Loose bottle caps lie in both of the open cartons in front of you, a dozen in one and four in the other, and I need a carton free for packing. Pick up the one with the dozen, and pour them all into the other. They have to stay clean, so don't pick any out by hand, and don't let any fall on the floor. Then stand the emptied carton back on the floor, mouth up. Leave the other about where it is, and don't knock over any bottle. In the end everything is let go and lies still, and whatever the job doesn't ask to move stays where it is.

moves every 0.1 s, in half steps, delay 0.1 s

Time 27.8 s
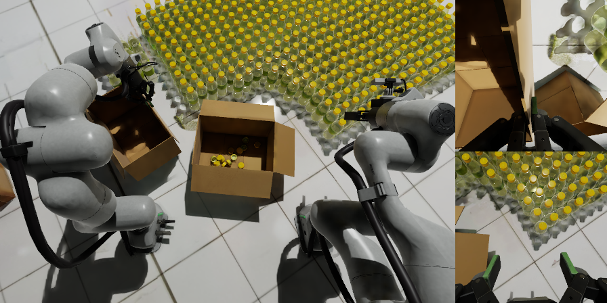C574 R618694340502589546600498501090e601649191 L418739369530588462582497558009e407629286

L527536496496498495491
L529532497496498495491
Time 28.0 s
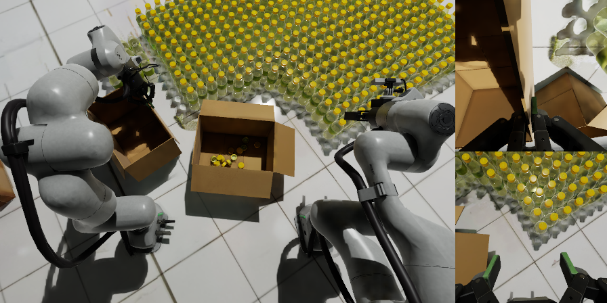C574 R618694340502589546600498501090e601649191 L418741369530588462582497558009e407629287

L529530497498496494491
L527530496498496494491
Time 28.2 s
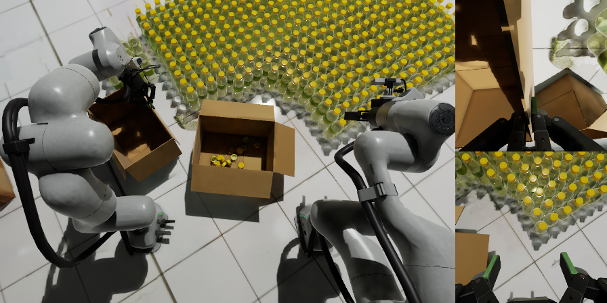C574 R618694340502589546600498501090e601649191 L418742369530588462582497558009e407629287

L527530496498496494491
L526524494496498495491
